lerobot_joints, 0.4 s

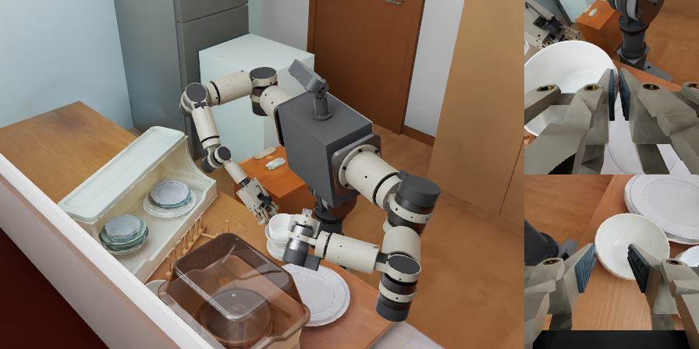R joints 7 93 139 81 -18 24 -98, 270 39 92, -34 62 -71, 85 53 6, 35. L joints -27 46 7 -95 35 -79 -92, 294 221 224, -39 -60 -70, -73 66 -16, 5. Base. Head -8 56. Camera 999 1241 1271, -40 -72 -56, -87 49 0
{"right_j1.pos": 6.9, "right_j2.pos": 92.7, "right_j3.pos": 138.6, "right_j4.pos": 81.4, "right_j5.pos": -18.0, "right_j6.pos": 24.2, "right_j7.pos": -98.4, "right_grip.pos": 46, "left_j1.pos": -27.0, "left_j2.pos": 46.3, "left_j3.pos": 7.5, "left_j4.pos": -95.3, "left_j5.pos": 34.6, "left_j6.pos": -78.7, "left_j7.pos": -91.7, "left_grip.pos": 7, "forward.pos": 0.0, "left.pos": 0.0, "turn_left.pos": 0.0, "pan.pos": -7.9, "tilt.pos": 56.0}

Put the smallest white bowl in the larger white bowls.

{"right_j1.pos": 6.8, "right_j2.pos": 93.7, "right_j3.pos": 138.8, "right_j4.pos": 82.4, "right_j5.pos": -18.9, "right_j6.pos": 23.4, "right_j7.pos": -99.3, "right_grip.pos": 47, "left_j1.pos": -27.0, "left_j2.pos": 46.3, "left_j3.pos": 7.5, "left_j4.pos": -95.3, "left_j5.pos": 34.6, "left_j6.pos": -78.7, "left_j7.pos": -91.7, "left_grip.pos": 0, "forward.pos": 0.0, "left.pos": -0.1, "turn_left.pos": 0.0, "pan.pos": -7.8, "tilt.pos": 55.9}
